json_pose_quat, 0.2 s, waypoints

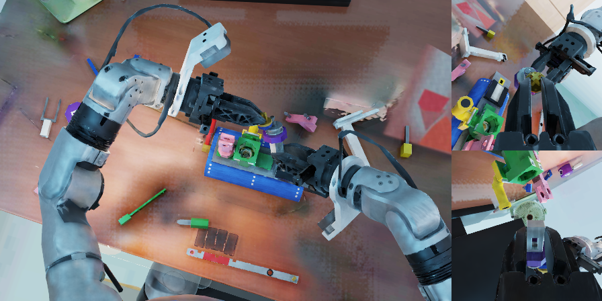R 296 -29 154, 25 80 -55, -76 51 40, 17. L 326 20 201, 3 -97 -24, -69 -20 70, 10. Camera 97 3 961, 22 6 -97, 26 -96 0
{"right": {"position": [0.296, -0.029, 0.154], "rotation": [0.305, -0.330, 0.815, 0.366], "gripper": 0.017}, "left": {"position": [0.326, 0.020, 0.201], "rotation": [0.567, 0.736, -0.284, 0.237], "gripper": 0.010}}

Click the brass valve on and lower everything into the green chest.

{"right": {"position": [0.295, -0.028, 0.154], "rotation": [0.303, -0.331, 0.814, 0.368], "gripper": 0.000}, "left": {"position": [0.329, 0.017, 0.206], "rotation": [0.567, 0.731, -0.291, 0.245], "gripper": 0.000}}
